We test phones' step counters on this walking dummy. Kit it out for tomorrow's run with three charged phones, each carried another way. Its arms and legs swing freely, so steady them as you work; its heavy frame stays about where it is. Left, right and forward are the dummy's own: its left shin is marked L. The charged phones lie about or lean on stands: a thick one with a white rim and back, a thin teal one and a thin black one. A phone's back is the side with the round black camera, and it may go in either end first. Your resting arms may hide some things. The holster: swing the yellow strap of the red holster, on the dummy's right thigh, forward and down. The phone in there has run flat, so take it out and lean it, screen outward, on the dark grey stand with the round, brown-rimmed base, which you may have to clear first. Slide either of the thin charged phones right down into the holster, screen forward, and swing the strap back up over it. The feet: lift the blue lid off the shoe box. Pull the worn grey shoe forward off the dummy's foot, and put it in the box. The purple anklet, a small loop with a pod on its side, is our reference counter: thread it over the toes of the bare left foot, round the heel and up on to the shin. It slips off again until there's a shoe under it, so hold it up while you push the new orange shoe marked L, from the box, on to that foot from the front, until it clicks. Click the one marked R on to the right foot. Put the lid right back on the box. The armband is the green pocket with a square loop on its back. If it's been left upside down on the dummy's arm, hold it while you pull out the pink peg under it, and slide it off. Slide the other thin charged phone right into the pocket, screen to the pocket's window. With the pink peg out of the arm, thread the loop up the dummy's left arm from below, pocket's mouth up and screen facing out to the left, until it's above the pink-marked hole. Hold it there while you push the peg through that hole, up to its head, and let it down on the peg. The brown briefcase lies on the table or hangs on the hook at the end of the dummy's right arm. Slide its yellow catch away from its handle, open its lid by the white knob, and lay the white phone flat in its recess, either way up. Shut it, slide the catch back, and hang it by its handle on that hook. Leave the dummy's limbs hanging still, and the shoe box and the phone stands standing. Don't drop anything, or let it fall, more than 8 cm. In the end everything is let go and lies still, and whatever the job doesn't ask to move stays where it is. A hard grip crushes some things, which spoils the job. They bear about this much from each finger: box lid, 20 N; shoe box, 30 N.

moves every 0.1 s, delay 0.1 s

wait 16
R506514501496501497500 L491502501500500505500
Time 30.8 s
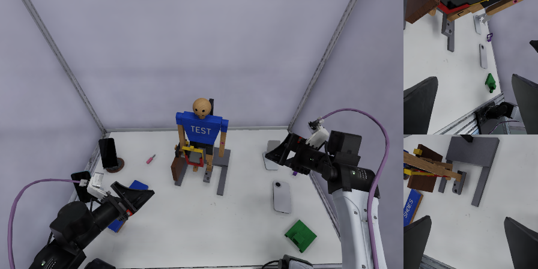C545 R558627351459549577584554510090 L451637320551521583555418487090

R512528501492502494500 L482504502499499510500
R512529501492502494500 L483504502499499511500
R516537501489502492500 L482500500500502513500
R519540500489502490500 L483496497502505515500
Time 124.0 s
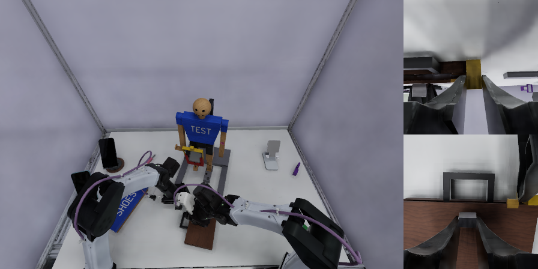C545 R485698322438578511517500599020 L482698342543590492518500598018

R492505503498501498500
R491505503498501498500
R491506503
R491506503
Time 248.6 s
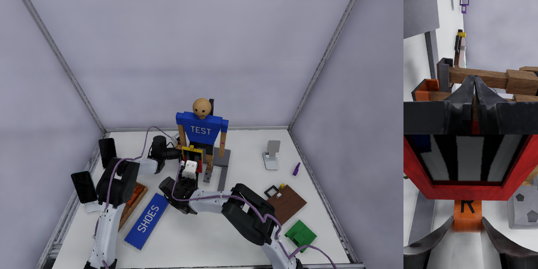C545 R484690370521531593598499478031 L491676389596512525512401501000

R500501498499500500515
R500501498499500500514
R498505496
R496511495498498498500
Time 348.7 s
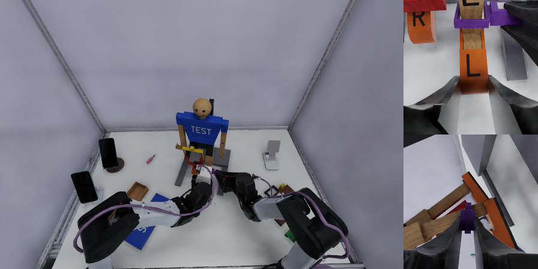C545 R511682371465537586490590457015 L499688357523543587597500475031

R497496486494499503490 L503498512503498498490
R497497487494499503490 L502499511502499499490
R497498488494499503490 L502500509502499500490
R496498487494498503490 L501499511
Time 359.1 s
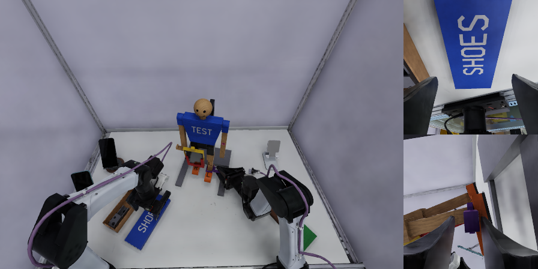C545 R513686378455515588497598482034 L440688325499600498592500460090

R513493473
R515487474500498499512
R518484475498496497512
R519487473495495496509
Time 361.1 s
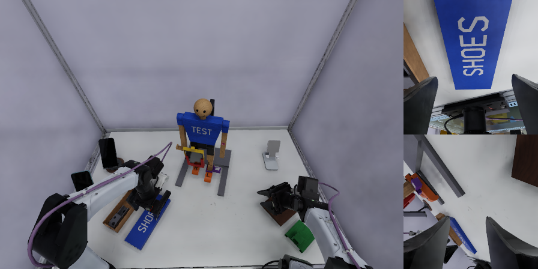C545 R557683340465574558531567433046 L440688325499600499592500460090

R519506459477487494500
R518507463479489495500
R522505462479490494500
R522505460478489493500
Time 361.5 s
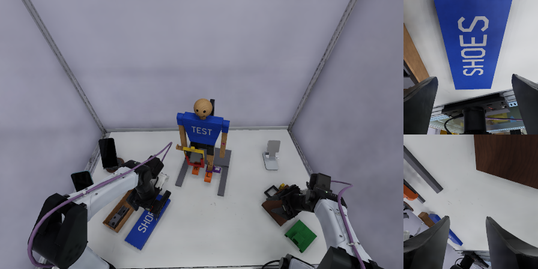C545 R565683332468584543539554425046 L440688325499600499592500460090

R520503464480490494500
R523502464479489494500
R524502461477489494500
R522502465479491495500
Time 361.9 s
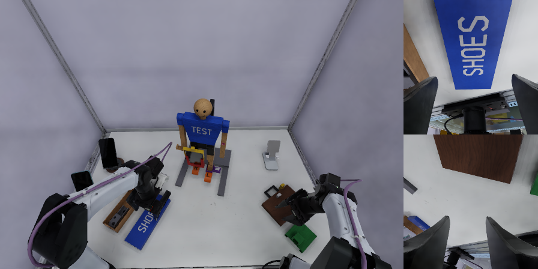C545 R574684324474592528547537420046 L440689325499600499592500460090

R521501465480491495500
R518500467481491496500
R518499469482491497500
R516499474483492498500
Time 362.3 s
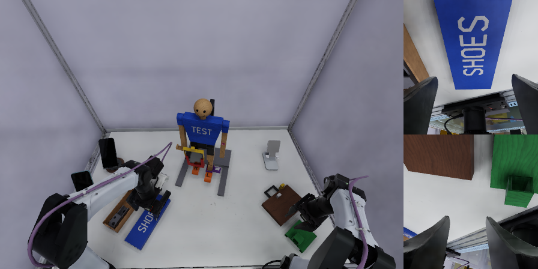C545 R582684316481597513553521418046 L440689325499600499592500460090

R509499480487493500500
R506499482488494501500
R505498484490495501500
R506498485490495501500
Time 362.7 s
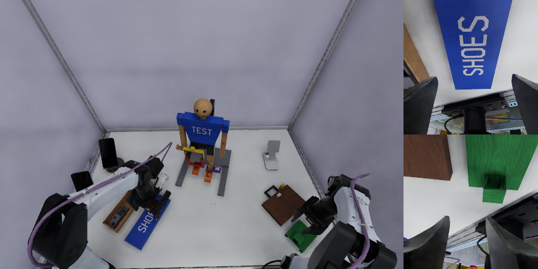C545 R586684312486599504556512418046 L440688325499600499592500460090

R506498486490495502500
R505498487490495502500
R505498487490496502500
R505498487491496502500
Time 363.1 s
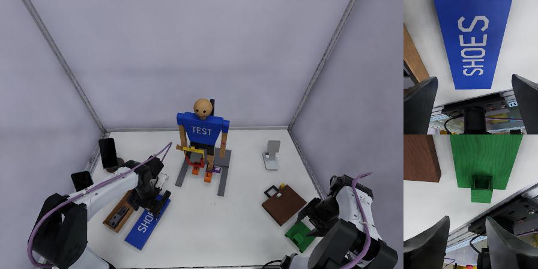C545 R589684309488599500558507419046 L440688325499600499592500460090

R503498489492496502500
R500498491493496503500
R498498493494497504500
R497498494494497504500
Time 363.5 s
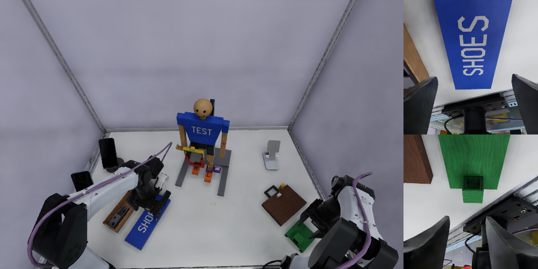C545 R591684308491600497558503419046 L440688325499600499592500460090

R497498495494497505500
R497498495495497505500
R497498496496497504500
R497499496497498503500
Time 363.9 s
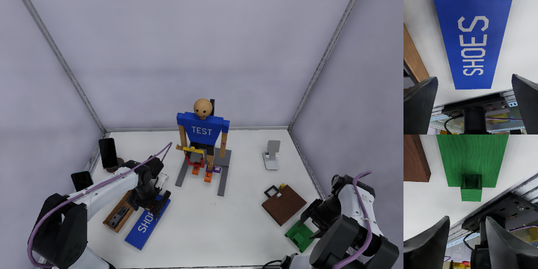C545 R591684307489599494559502420046 L440688325499600499592500460090

R498499497
R499499499
hold
hold
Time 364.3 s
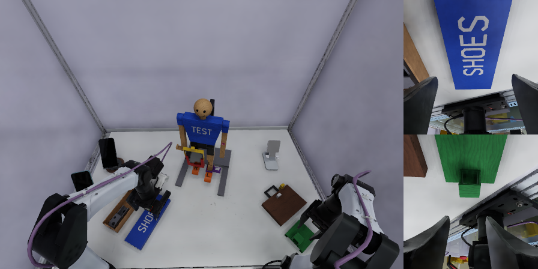C545 R590683306486599491561501420046 L440688325499600499592500460090

hold
hold
L500512499
L499521499
L499526499500501500500
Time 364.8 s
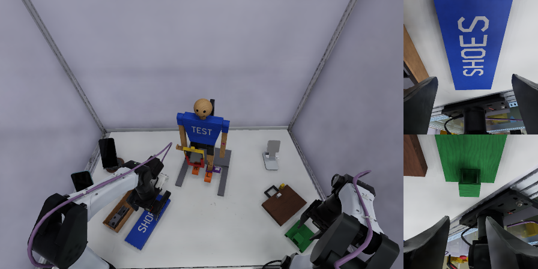C545 R590683306486599491561501420046 L440690324499600498592500460090

L501525503
L503523506
L503521506
L502520505
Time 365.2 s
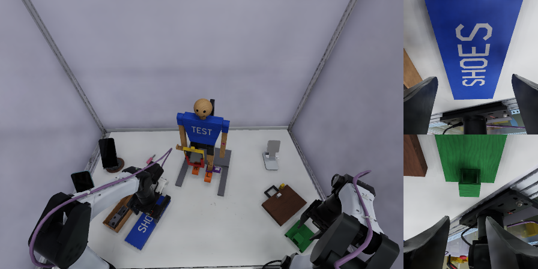C545 R590683306486599491561501420046 L439695323499600499592500460090

L502516504
L502515503
L501515502
L501517501
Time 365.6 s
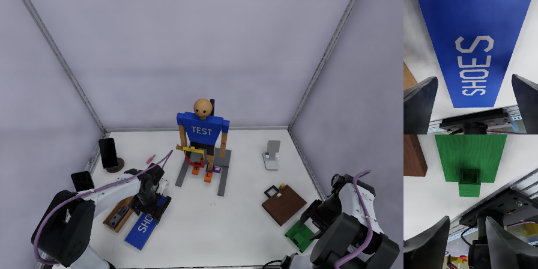C545 R590683306486599491561501420046 L439699324500600500592500460090

L501516501
L501513501
L501510502
L501508501
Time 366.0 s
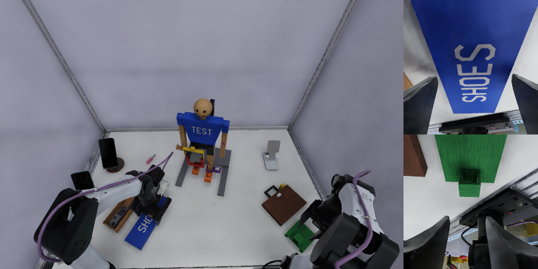C545 R590683306486599491561501420046 L439701324500600500592500460090

L500507500
L500507500
L500507499
L500506499
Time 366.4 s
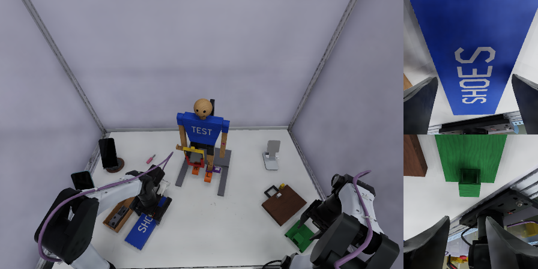C545 R590683306486599491561501420046 L440702324500600500592500460090

L500504500
hold
hold
L500500500500501500495
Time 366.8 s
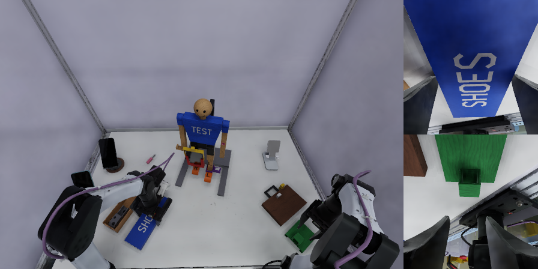C545 R590683306486599491561501420046 L440703324499600499592500460090

L500500500500500500495
L500500499499500500493
L500500500499500500493
L500500499499500500493
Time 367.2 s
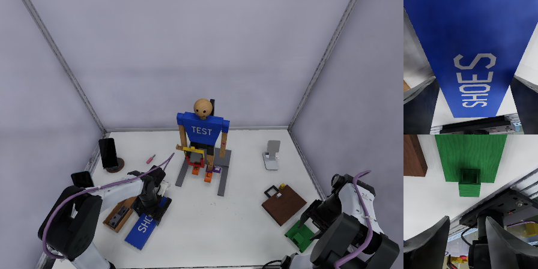C545 R590683306486599491561501420046 L440703324499600499591500459083

L500499500500500500493
L500498500500500500493
L500498500500500500493
L500498500500500500493
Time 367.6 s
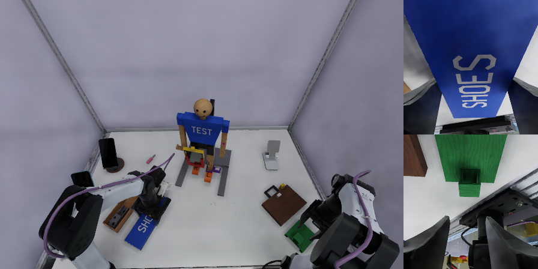C545 R590683306486599491561501420046 L439703324499600499591500459076

L500498500500500500495
L500498500500500500495
L500498500500500500506
hold
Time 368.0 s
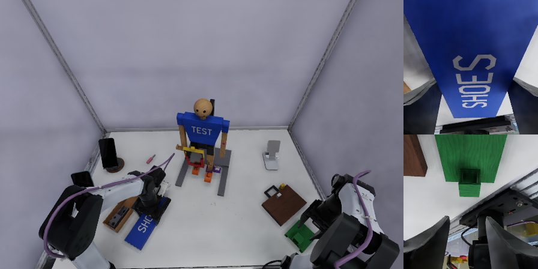C545 R590683306486599491561501420046 L439703324499600498591500459076

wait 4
L501499501
L501499501
L501499501
hold
hold
L501499501
L501499502
L500485502
L500471502
L489460507503500501500
L477456510505499503500
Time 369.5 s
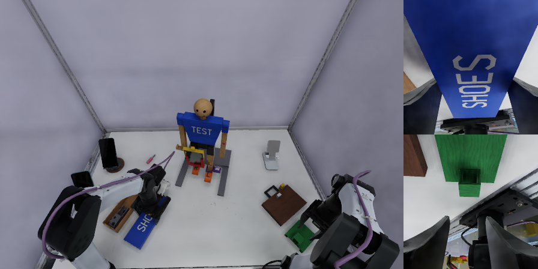C545 R590683306486599491561501420046 L440699325499600498591500459076

L471467507504500504500
L469480504502499505500
L475490502500500505500
L481494502500500504500
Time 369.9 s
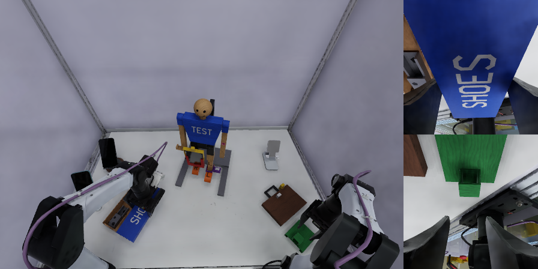C545 R590683306486599491561501420046 L434689327497600503591504460076

L485493505502500503500
L486493506503500502500
L487493507503499502500
L487493507503499502500
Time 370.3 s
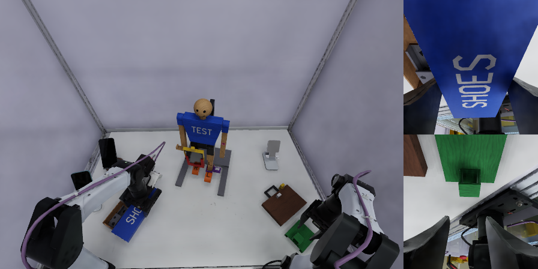C545 R590683306486599491561501420046 L431688327494600503591506459076

L489494507503499501500
L491495506
L493496505
L495497504
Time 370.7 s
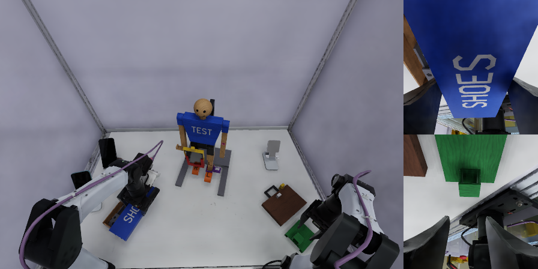C545 R590683306486599491561501420046 L429687328494600504591507459076

L495498504
L495498504
L496498504
L498499503
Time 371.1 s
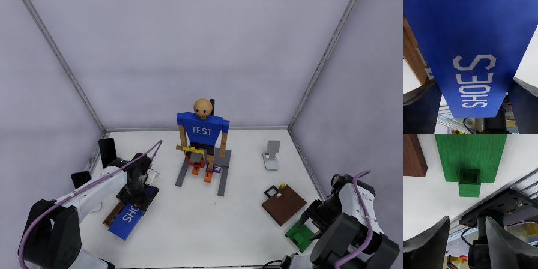C545 R590683306486599491561501420046 L428686329493600504591508459076

L499500502
L500500502
L501500502
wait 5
L487502508502500501500
L473503514503500502500
L472503513503500502500
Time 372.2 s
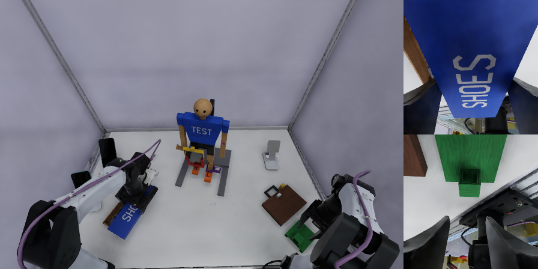C545 R590683306486599491561501420046 L426686330493600506591509460076

L468505515502501502500
L468508515502504502500
L475514511501504502500
L484521507500503501500
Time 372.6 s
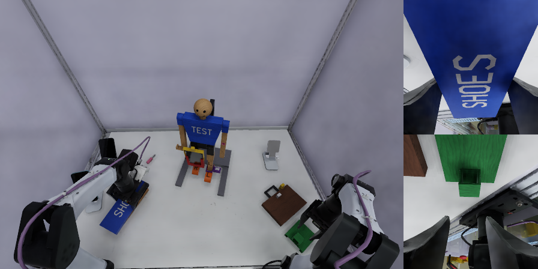C545 R590683306486599491561501420046 L416686334491599510592512462076

L496526502498504501500
L499530496496503500500
L500526497495502500500
L500520500495502500500
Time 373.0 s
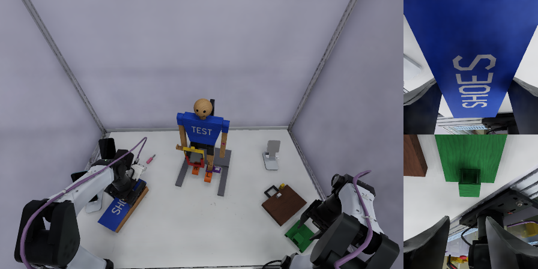C545 R590683306486599491561501420046 L413689337491599514591514461076

L499515504495501500500
L499512507496501500500
L499508506497501500500
L499506504
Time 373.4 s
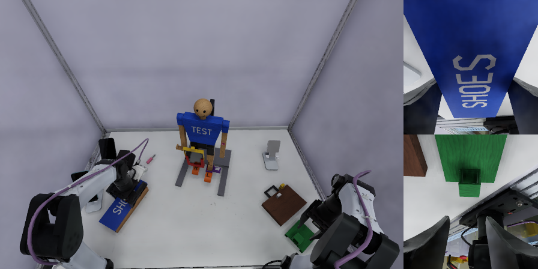C545 R590683306486599491561501420046 L412692339491599512591513460076

L500509501496501499500
L500512500494501497500
L500514500492501496500
L500515499491501495500
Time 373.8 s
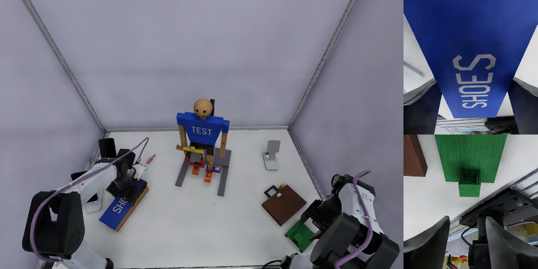C545 R590683306486599491561501420046 L412692340491599510591513460076

L502515498491501495500
L503515496491502494500
L504515496491502494500
L504515496491502494500
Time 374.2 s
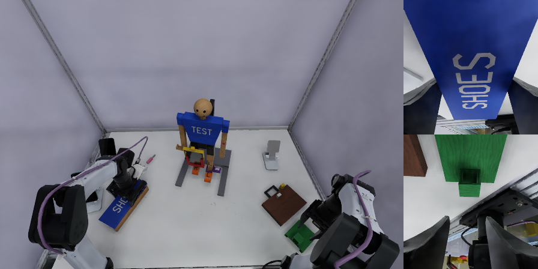C545 R590683306486599491561501420046 L411694340493600505591508460076

L504516494493501495500
L504518492494501496500
L504518491494501496500
L504518491494501496500
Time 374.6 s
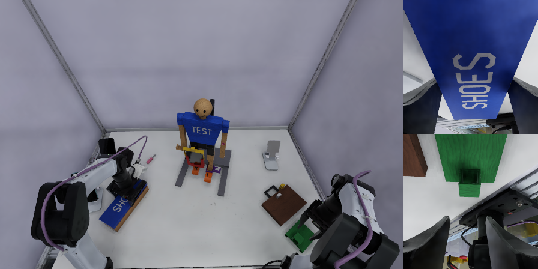C545 R590683306486599491561501420046 L411694341495600503591506459076

L504518491494501497500
L504518491494501497500
L504518491494501497500
L504517491495501497500
L504517491495501497515
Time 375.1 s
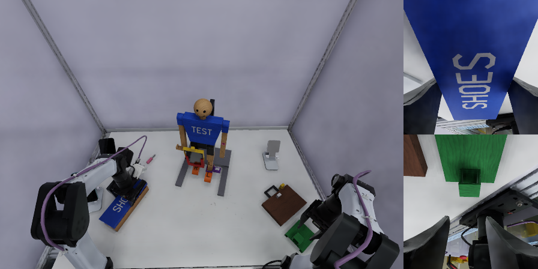C545 R590683306486599491561501420046 L411694341496600503591505459076

L504517491495501498515
L504517491495500498512
L503516491495500498500
L502515492495500499500
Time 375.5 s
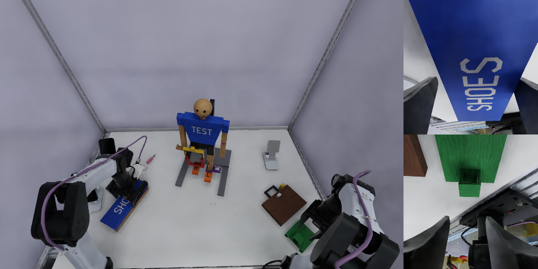C545 R590683306486599491561501420046 L412695341498600502591503458090

L500514493496500500500
L498513494497500502500
L496511495497500503500
L495510496498500503500
